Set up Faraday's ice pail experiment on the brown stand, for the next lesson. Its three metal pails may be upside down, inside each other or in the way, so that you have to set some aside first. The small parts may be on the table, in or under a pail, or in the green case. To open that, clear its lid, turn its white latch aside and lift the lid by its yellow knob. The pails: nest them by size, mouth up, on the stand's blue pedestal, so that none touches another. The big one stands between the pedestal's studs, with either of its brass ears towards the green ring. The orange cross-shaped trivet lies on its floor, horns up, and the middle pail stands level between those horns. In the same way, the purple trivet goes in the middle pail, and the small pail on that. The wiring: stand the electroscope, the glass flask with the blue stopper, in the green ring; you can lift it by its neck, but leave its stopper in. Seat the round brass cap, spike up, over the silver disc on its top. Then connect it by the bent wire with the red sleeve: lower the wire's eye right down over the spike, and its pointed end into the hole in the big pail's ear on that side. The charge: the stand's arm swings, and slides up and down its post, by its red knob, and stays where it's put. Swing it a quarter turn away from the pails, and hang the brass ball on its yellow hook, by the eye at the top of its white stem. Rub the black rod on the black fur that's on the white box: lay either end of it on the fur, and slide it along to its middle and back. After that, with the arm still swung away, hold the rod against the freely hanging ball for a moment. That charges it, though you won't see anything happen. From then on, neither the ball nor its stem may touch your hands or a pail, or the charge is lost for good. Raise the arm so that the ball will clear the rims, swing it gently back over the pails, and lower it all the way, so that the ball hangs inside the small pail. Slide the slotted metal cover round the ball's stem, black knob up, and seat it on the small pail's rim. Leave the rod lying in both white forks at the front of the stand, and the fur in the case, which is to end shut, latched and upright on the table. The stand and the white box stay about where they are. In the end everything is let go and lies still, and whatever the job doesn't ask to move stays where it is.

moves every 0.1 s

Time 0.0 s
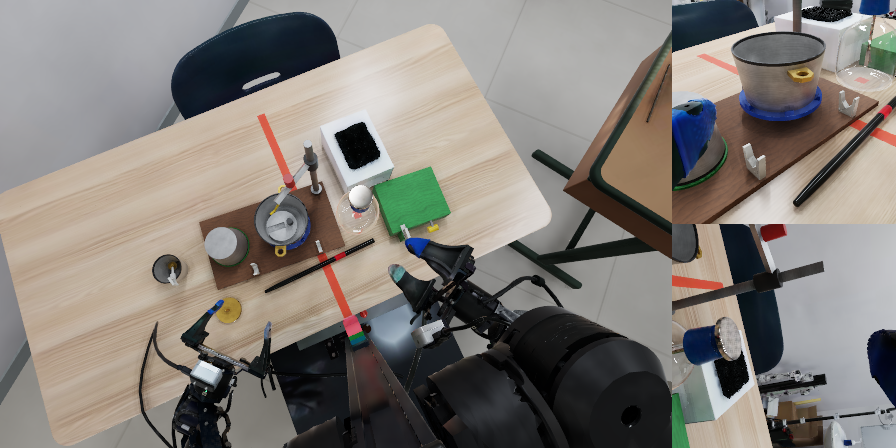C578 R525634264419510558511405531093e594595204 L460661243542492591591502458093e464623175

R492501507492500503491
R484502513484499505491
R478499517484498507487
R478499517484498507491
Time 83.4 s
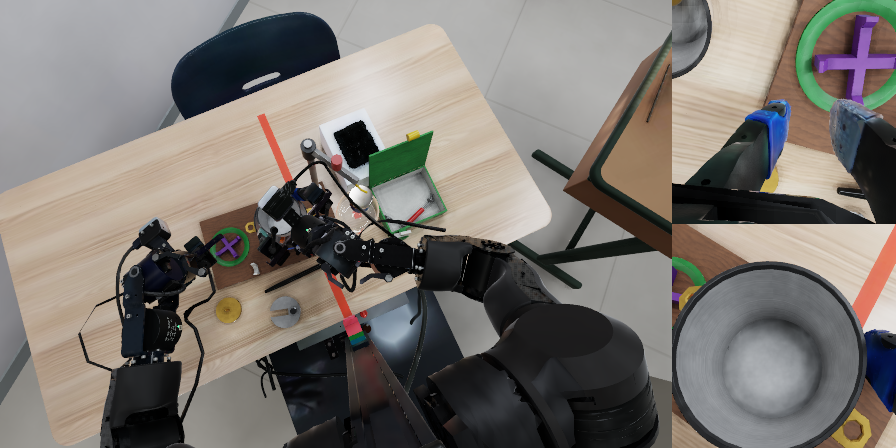C578 R472661287440566545561501580086e556626257 L432675268496597523576488563022e441617203

R499507501e497505489
R499507501e497506488
R500508500
R500506501 Le505505500
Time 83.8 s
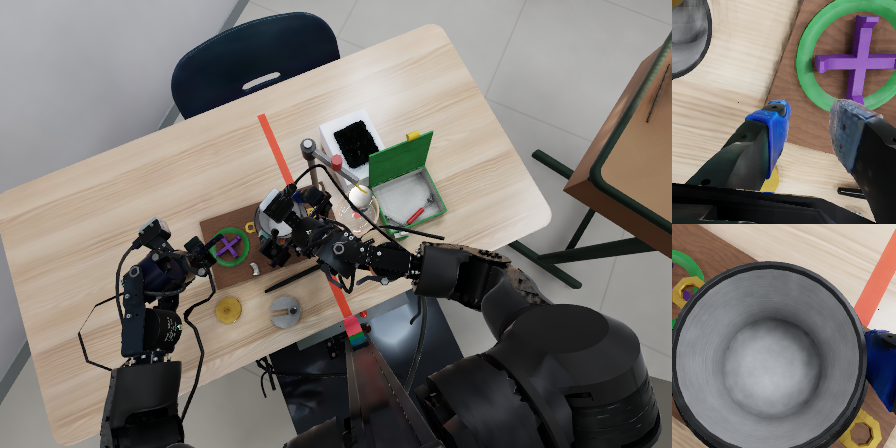C578 R472664287440566545561501580086e555627254 L432675268495597523577489563022e442617203

R500501501 Le505505500
hold
L501502498
R499499501
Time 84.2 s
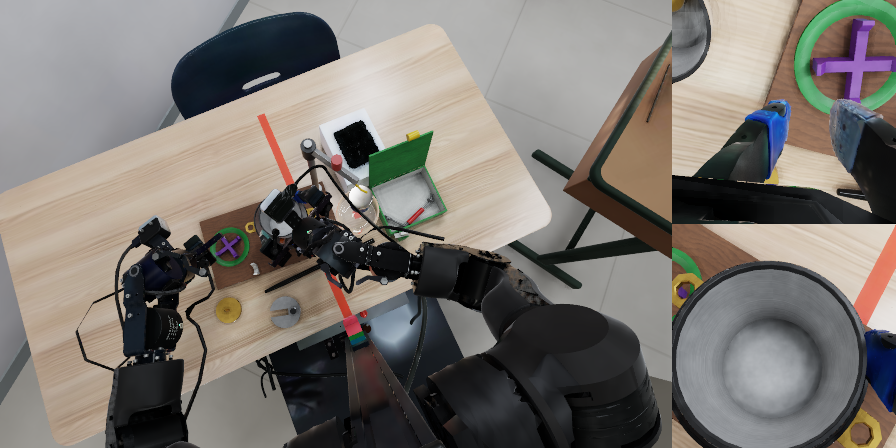C578 R472664287440567545561501579086e555627254 L432675268496597523577489563022e442617204

R499498501
hold
hold
hold
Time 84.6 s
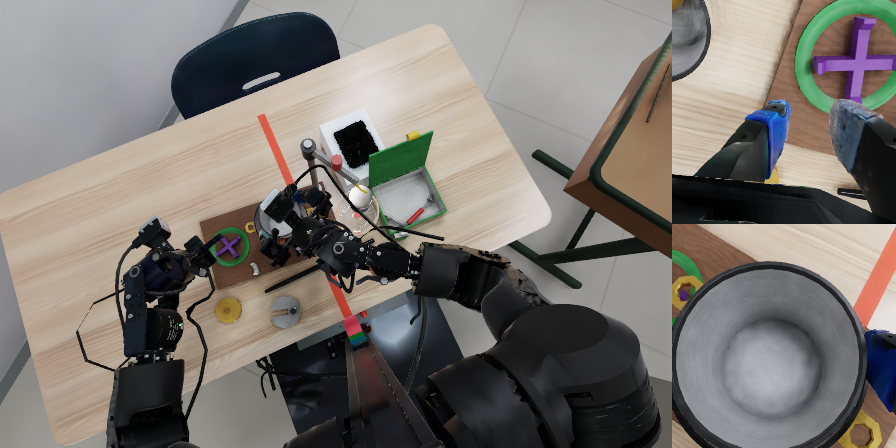C578 R472664287440566545561501579086e555628254 L432675268496597523577488563022e443618203

hold
R499503500
R498505501
R500508500
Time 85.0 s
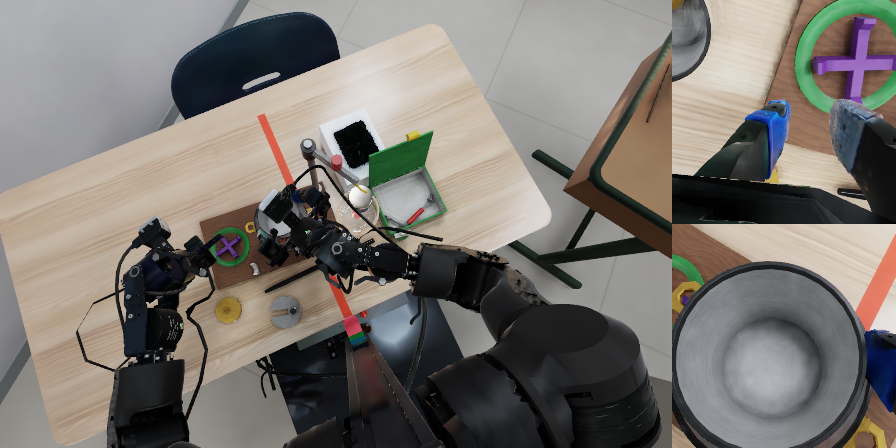C578 R471665287439565546561501579086e554628254 L432675268496597523577488563022e443618203

R501509500
R501509499
R501508500
R501506500
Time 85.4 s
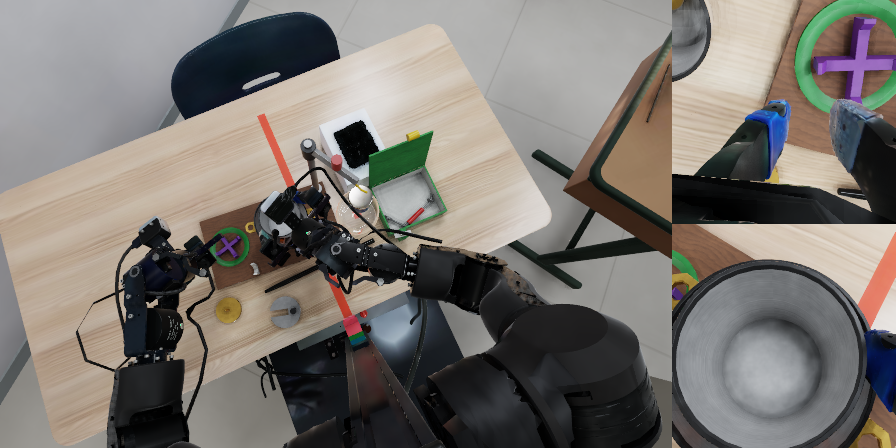C578 R471667288440565546561501579086e554628253 L432675268496597523577488563022e443618203

R501503499
hold
hold
hold
hold
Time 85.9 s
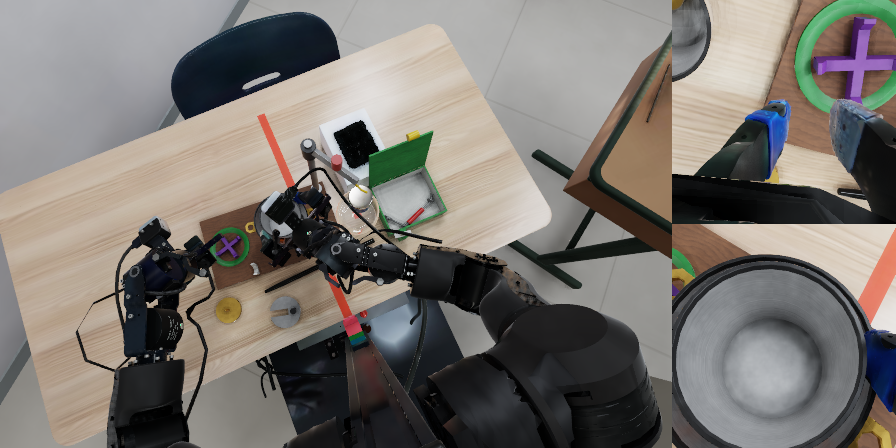C578 R471668288440566546561501579086e554628253 L432675268496597523577488563022e443618203

R500501500500500499514
R500501500500500499508
R500501499499499499506
hold
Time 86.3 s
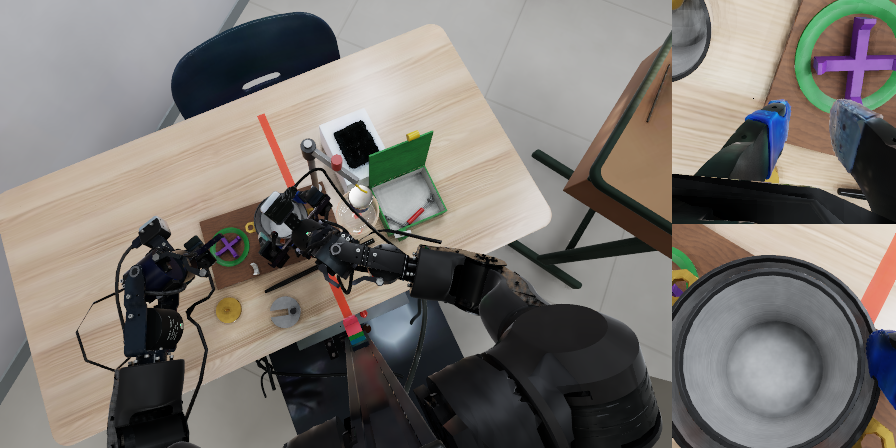C578 R471668287440566545561501579092e554628253 L432675268496597523577488563022e443618203

hold
hold
R511490492
R521478484
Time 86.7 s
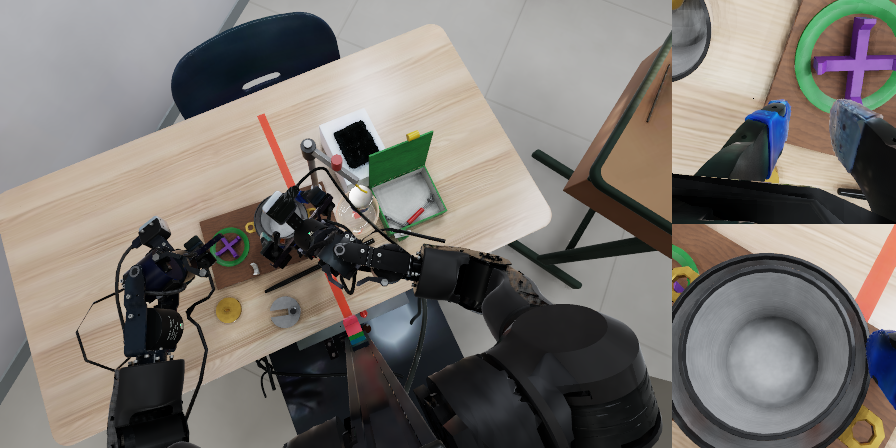C578 R474665286440566545561501579092e557628252 L432675268496597523577488563022e443618203

R527482478499502501500
R528490476498503502500e528502477
R530496475496503501500e528501472
R519497485497502500500
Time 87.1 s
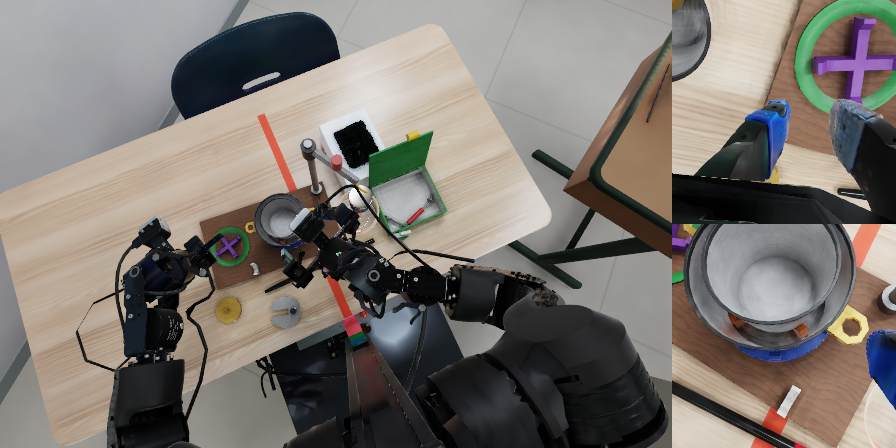C578 R485661277441567545564504577092e568627246 L432675268496597523577488563022e443618203

R521496490498503500500
R529496490498505501500
R533498487497505500500e527493471
R522497490498504501500e516496472
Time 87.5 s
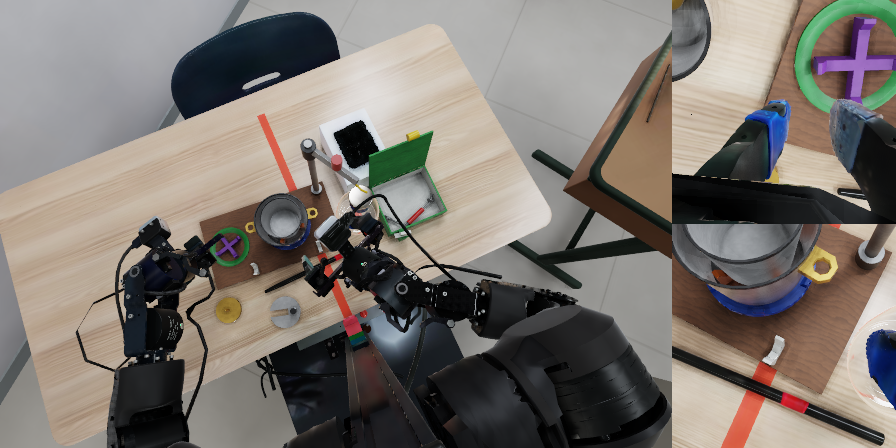C578 R495660273444568547568506573092e577625239 L432675268496597523577488563022e443618203

R519496495498504501500
R519495498
R518495501500502500500
R514496500500502500500e508495483
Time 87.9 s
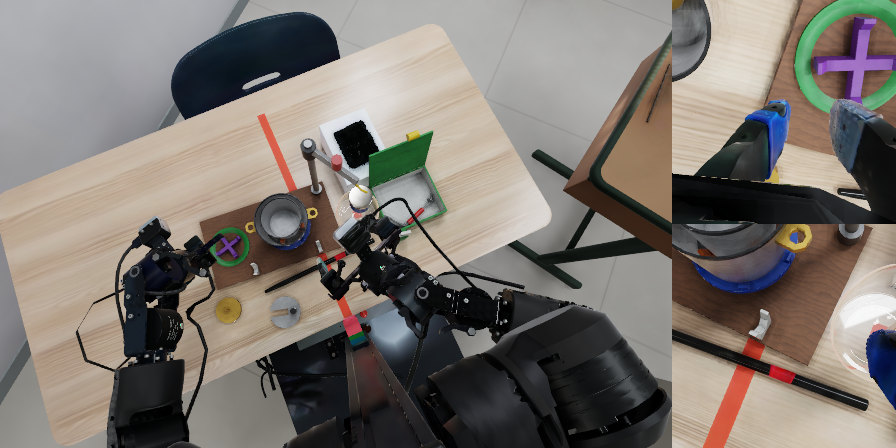C578 R502658273445569548570507571092e582622235 L432675268496597523577488563022e443618203

R511496500500502500500e505497481
R510498499
R508498499499502500500
R508498500
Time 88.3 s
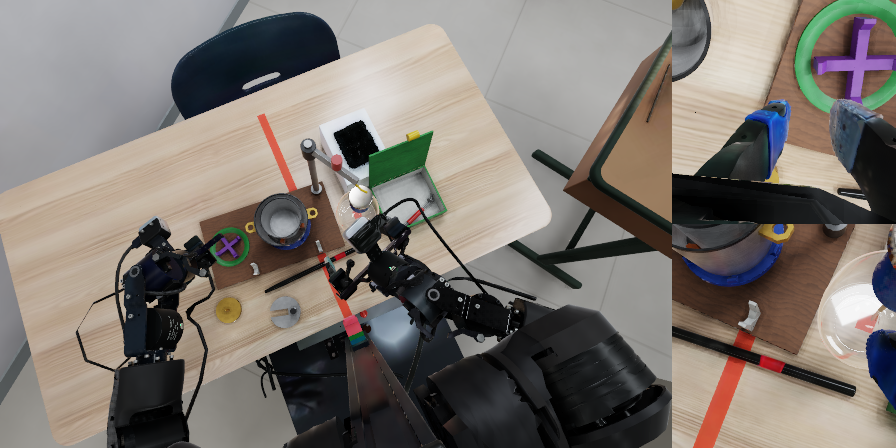C578 R505657273446569549572508569092e584621231 L432675268496597523577488563022e443618203

R508498499
R508498500e503496488
R505498500e500499487
R502499500
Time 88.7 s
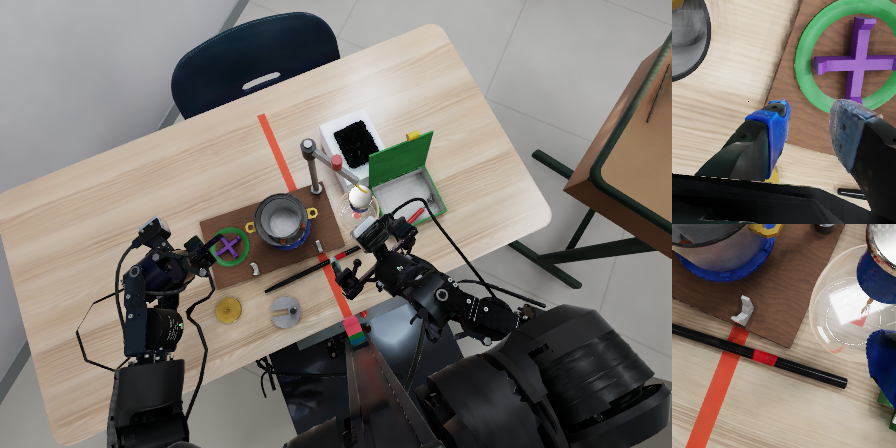C578 R508656273446569549573508568092e585620228 L432675268496597523577488563022e443618203

hold
hold
hold
R502500501500501500500e500499497
R507501503e502497495
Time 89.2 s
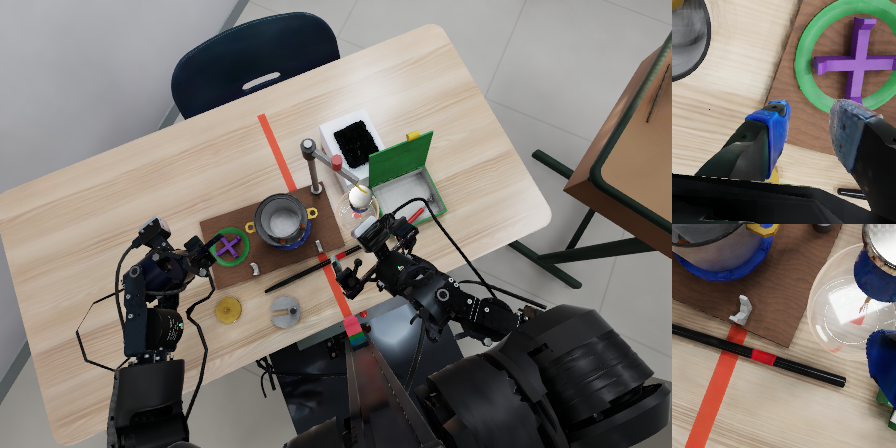C578 R509656273447569549573508568092e586619227 L432675268496597523577488563022e443618203

R514502507500502500500e506494492
R520502511e508491490
R527502513501502499500e510488489
R532501514502503499500e512485487
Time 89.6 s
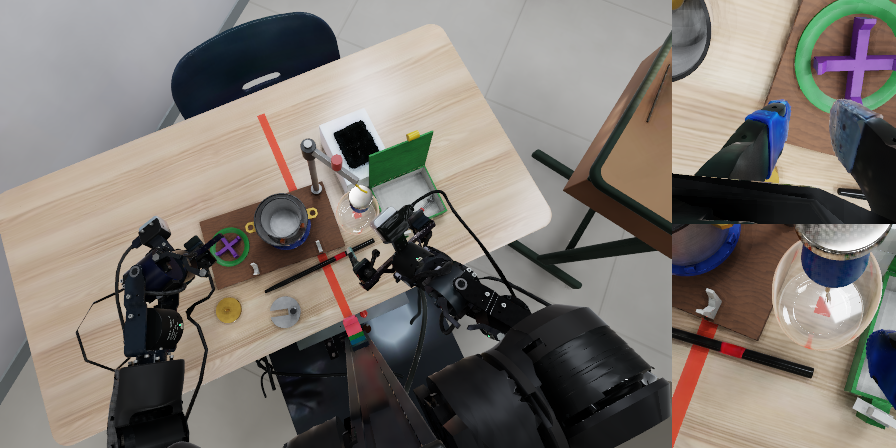C578 R516657277448569551574508566092e588616223 L432675268496597523577488563022e443618203

R535500514e512483486
R536497514502501499500e512482487
R537493514504501499500e512480488
R535490512504500500500e512479489
